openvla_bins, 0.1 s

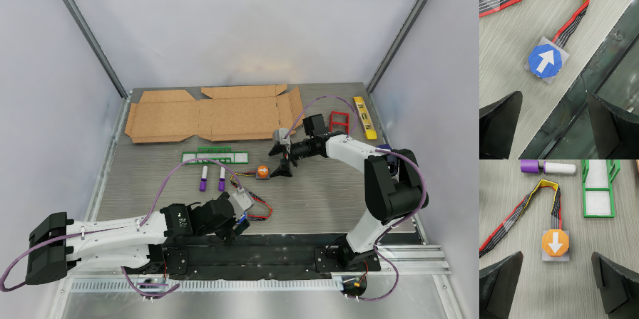R 116 12 876, -89 24 40, -1 -87 50, 78. L -24 201 787, 56 6 82, 57 69 -44, 75. Camera 853, -2 -50 -87

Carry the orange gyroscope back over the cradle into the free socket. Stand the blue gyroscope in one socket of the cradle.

128 128 128 128 128 128 213 130 128 128 128 123 123 206
